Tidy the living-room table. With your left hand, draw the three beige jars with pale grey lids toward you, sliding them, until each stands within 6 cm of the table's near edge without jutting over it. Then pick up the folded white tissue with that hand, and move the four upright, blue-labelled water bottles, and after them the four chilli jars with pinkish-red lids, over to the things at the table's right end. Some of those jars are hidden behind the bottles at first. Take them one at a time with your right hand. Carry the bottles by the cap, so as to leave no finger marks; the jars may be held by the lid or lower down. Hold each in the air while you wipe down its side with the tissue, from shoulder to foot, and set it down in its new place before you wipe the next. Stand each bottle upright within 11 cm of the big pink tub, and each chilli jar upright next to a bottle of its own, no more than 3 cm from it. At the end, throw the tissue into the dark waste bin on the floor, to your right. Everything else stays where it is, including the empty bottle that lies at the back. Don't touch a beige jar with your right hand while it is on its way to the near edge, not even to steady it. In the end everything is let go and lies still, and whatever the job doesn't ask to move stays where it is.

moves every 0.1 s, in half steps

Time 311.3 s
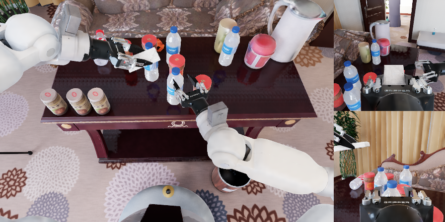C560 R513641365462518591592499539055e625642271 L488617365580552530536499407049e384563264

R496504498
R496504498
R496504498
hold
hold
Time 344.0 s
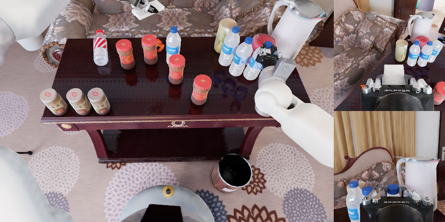C560 R599640407522516596597507476029e633621262 L490609415561567543559498419050e425553294

R510526495 L494486504
R510526495 L494488502
R510518497 L496494502
R508508499
R504506500
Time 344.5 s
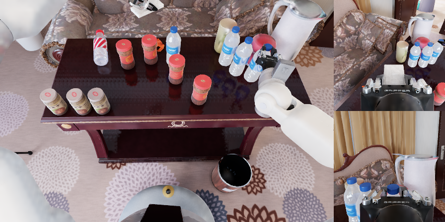C560 R600643406523518596597506475029e633621262 L490607415561566544559499419050e425553294

R502504498
hold
hold
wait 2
R498500500500500500521
R500500500500500500521
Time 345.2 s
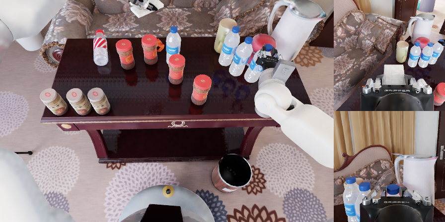C560 R600643406524518596597506475037e633621262 L490607415561566544559499419050e425553294

R498502500500500500517
R498506500500500500505
R498506500
R498508500
R500506500
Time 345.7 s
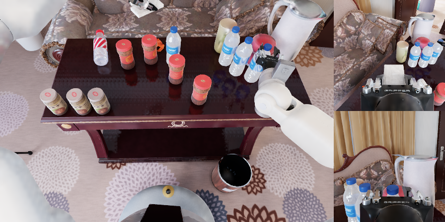C560 R600643406524517596597506475048e633621262 L490607415561566544559499419050e425553294

R500488500
R500468500
R500448500502500500507
R502446500502500500507
R504468500
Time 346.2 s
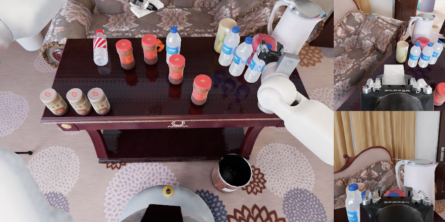C560 R599636406523518596597505476054e633619262 L490607415561566544559499419050e425553294

R504484500
R504496500
R504496500
R502496500
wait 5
R477498510500494500500e495502512
R413500537502480496500e481512542
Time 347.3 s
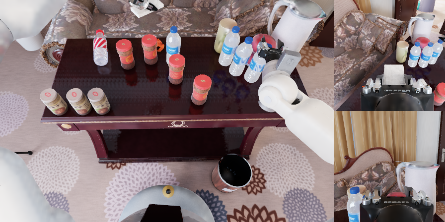C560 R596634408520517596598505479055e632620265 L490607415561566544559499419050e425553294

R327506564501462492500e462528579
R257520572499448490500e440544603
R226524560500444494500e424558608
R224534538498444498500e414566601
R250536516496450500500e414566583
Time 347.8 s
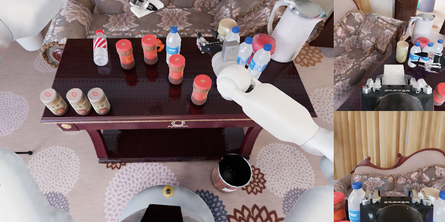C560 R538637421479516596598498521055e618631286 L490607415561566544559499419050e425553294

R307532502496464500500e425556560
R383522495498478502500e451538534
R456512498498492502500e481518512
R494506502
hold
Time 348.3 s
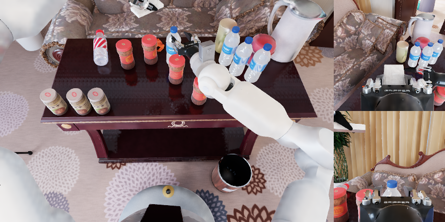C560 R512641421463518591592499538055e607638295 L490607415561566544559499419050e425553294

R496504500
R496504498
R496504498
R498504498
R498502500
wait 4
R493504517
R488506531
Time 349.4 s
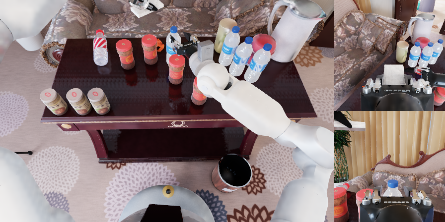C560 R511642423462518591592500539055e606639296 L490607415561566544559499419050e425553294

R487504533
R496500520
R497500516
R495500518
R493498519
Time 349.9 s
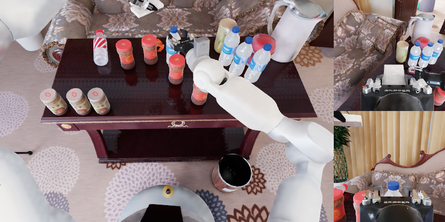C560 R509644428462518591592500538055e602639299 L490607415561566544559499419050e425553294

R495498516
R495498514
R495500514
R495500514
R499498510
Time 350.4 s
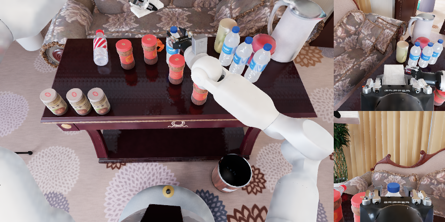C560 R507644431462518591592500538055e599639301 L490607415561566544559499419050e425553294

R498496504502498500460
R500496502502498500460
R502498502500500500460
R504498502500502500472
R502498500500500500472
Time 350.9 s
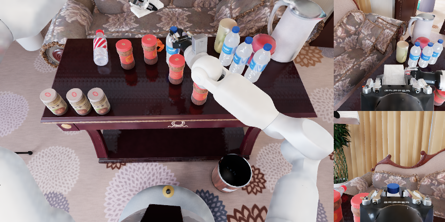C560 R507644432462518591592500539029e599638301 L490607415561566544559499419050e425553294

R500498500500500500472
hold
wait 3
R500474500
R500450500
R498410500502490500490
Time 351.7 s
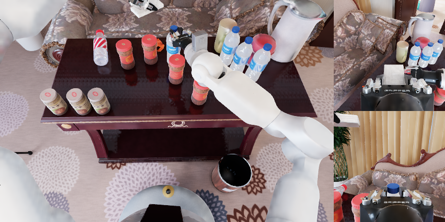C560 R507641431460521589591500541029e599636301 L490607415561566544559499419050e425553294

R498378502504480502490
R506364505506476504490
R511368507504476504490
R508390505504480502490
R508402505504482502490
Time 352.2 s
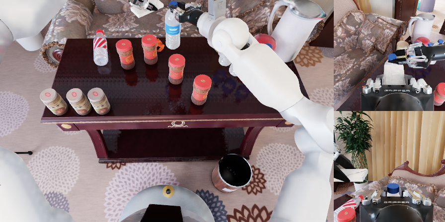C560 R506615431441520579580500560029e602623302 L490607415561566544559499419050e425553294

R508442505502492502490
R509470507e502480500
R496490500e502488500
R498488500
R502482500
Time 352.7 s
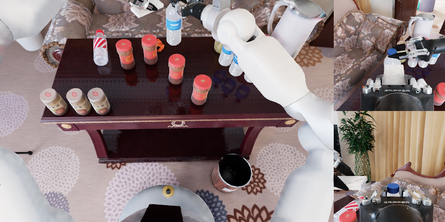C560 R506611431440520578579500561029e602619302 L490607415561566544559499419050e425553294

R502482500
R502486500
R500492500
hold
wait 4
L515516509
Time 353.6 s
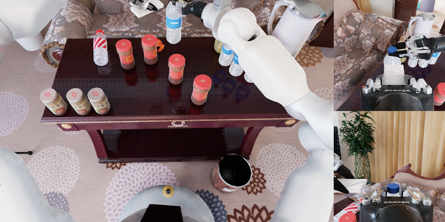C560 R507609431440518578579500561029e602619302 L490607415561566544559499419050e425553294

L528532520500498500490
L540542523
L540534525
L534520523
L530510520
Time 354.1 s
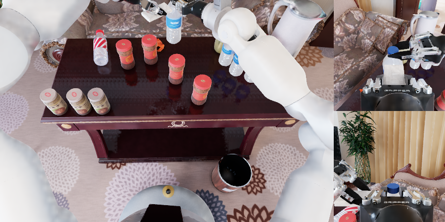C560 R507609431440518578579500561029e602619302 L498616422560567544560499420050e431557300

L513514509
L500526498
L496546494
L500560494
R496500498 L504572494
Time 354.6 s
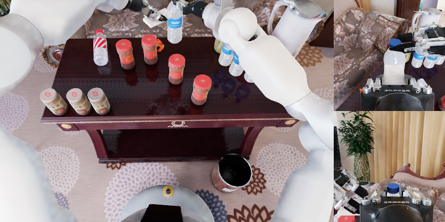C560 R507609432441518578580500561029e602619302 L498624423560566545560500420050e430560302

R494500496 L506572496e481528516
R494500496 L506566498e479530516
R496500498 L510562499
L512562499
L512564499
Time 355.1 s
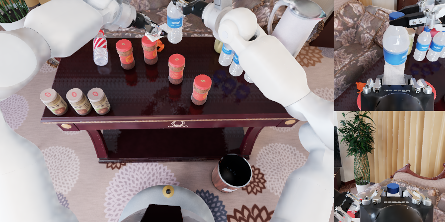C560 R507609432440518578580499561029e602619302 L498640423560566545561499420050e427567306

R496500498 L510540495
R496500498 L510534495
R496500498 L508534501e489524511
R496500498 L508542499e489528513
R496500498 L510524497
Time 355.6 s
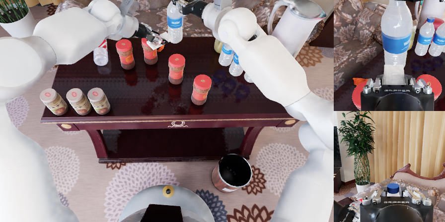C560 R507609432440518578579499561029e602619302 L499650424560567545561499420050e426572308

L512514497
L510516499
L510520499
L510518497
L510514499
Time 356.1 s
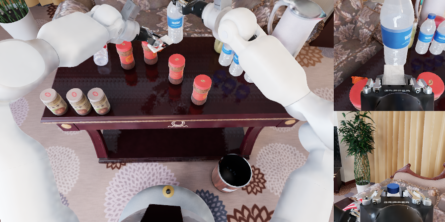C560 R507609432440518578579499561029e602619302 L499654424560567545561499420050e426574310

L510514499e492514505
L510516499e490516505
L510508497
L506506498
L506506496
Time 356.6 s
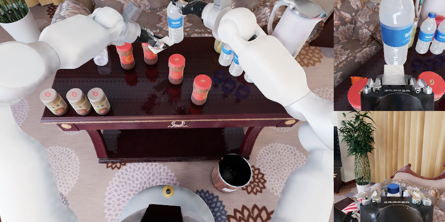C560 R507609432440519578579500561029e602619302 L500656424560566545560499420050e424576310

L506506496
L506506496
L506506496
L504506496
L504506496
L504504496
L502504498
L502504498
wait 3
R521502488500504500490 L493494493
R540506477500510500490 L487488489
R560510471500514502490 L479480490
R568520470500516500490 L473476492
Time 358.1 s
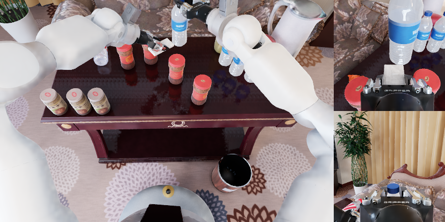C560 R511609427443517580582501558029e607620298 L500656421560567543559498419050e423575309

R576528474500518498490e552502454 L481472487504500498490
R574530472500516498490e548498452 L489470485504502498490
R574528470500516496490 L490472481502504500490
R574528472498518498490 L492470481
R572530470498518498490 L494472480502504498490
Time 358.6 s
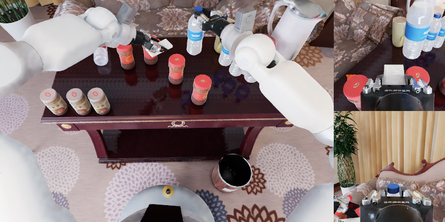C560 R529614418455517588589501545029e619622286 L498651414562567541556498417050e418570305

R572526470500518498490 L496476478502506498490
R574526470498518498490 L498476478502506500490
R574526470498518498490 L500476478502506500490
R574524470500518498490 L502476478502506498490
R574526468500516498490 L500478478502504498490
